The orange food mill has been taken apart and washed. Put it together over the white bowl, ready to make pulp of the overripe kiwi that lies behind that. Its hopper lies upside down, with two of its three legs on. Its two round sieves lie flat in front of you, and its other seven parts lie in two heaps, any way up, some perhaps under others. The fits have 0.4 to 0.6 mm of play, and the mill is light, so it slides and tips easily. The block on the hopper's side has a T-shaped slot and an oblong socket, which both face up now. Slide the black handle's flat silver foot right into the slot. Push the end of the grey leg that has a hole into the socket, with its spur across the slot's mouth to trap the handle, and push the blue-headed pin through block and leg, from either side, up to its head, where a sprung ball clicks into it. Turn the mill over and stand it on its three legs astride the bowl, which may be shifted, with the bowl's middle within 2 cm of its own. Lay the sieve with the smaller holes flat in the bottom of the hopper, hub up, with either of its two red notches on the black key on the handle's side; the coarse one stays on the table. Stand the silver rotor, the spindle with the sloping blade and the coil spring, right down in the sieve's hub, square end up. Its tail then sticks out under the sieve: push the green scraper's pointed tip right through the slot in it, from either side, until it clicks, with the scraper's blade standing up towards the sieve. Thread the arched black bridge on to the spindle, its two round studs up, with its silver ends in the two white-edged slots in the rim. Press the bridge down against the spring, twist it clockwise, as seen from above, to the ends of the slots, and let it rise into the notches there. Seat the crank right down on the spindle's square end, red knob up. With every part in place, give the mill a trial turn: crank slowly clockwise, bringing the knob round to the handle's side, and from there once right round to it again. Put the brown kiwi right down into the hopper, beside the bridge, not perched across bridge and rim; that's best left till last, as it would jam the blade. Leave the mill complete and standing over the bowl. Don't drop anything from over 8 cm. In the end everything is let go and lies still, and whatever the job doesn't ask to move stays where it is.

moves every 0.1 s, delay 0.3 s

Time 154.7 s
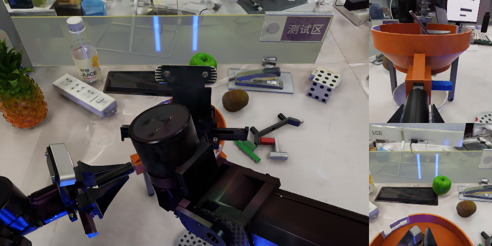C550 R502591337501526597600502499010 L477621324589497546546502411020

R498510501
R498512501
R499511501
R499510501
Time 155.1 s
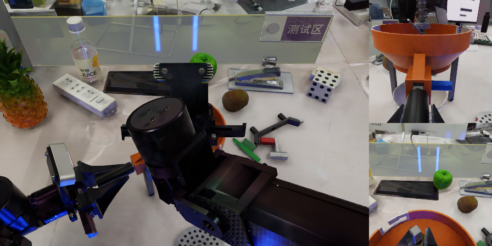C550 R502593338500530595600501500010 L477621324589497546546502411020

R499510501
R498512501
R498510500
R499510500
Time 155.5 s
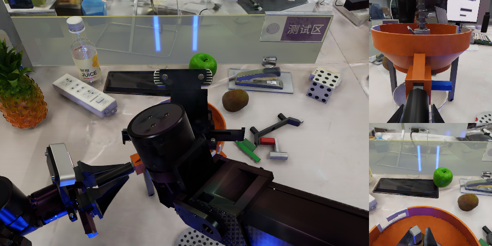C550 R502596338500531595600501500010 L477621324589497546546502411020

R499510500
R499512500
R498510501
R498510501
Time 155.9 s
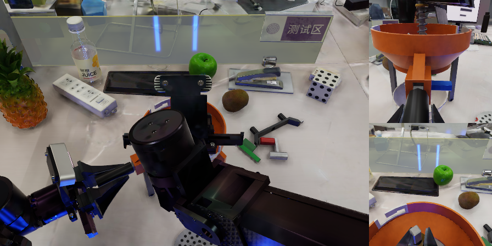C550 R502598338500531595600501500010 L477621324589497546546502411020

R499511500
R499512500
R499510500
R499507501
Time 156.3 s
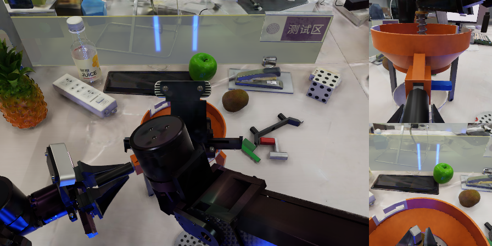C550 R502601338500531595600501500010 L477621324589497546546502411020

R499505501
R499504500
R499504500
R499504500
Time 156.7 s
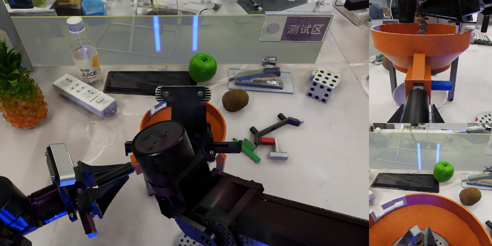C550 R502602338500530595600501500010 L477621324589497546546502411020

R499504501
R499504500
R499504500
R499503500
R499503500
